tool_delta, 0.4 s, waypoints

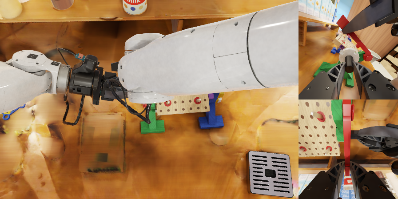R -13 577 372, -6 82 57, -100 -2 -8, 11. L -48 653 327, 97 25 -5, 7 -46 -88, 24. Camera 784, 0 91 42, 100 0 0

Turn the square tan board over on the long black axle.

R500500500500500500489 L499499500491500467489
